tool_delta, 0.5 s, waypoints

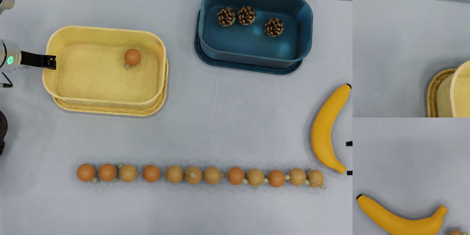R 344 703 120, 0 99 12, -2 12 -99, 45. L -228 797 326, 27 92 28, 96 -25 -9, 4. Camera 857, 4 96 26, 100 -4 0

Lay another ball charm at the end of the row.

R501500500500500500499 L499502506499500500496
